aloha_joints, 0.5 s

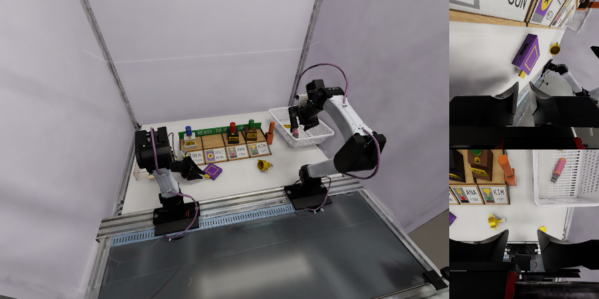R joints -5 57 68 -67 -3 -4, 210 -318 229, 56 0 -83, 1 -100 0, 70. L joints 6 81 23 -21 56 -14, 175 179 43, 20 -80 -56, 13 -54 83, 25. Camera -432 176 756, 72 -14 -68, -19 -98 0
[0.104, 1.418, 0.409, -0.358, 0.972, -0.236, 0.28, -0.088, 0.991, 1.188, -1.177, -0.050, -0.078, 0.78]

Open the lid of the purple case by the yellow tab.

[0.071, 1.433, 0.395, -0.279, 0.952, -0.305, 0.27, -0.088, 0.991, 1.188, -1.177, -0.050, -0.078, 0.79]
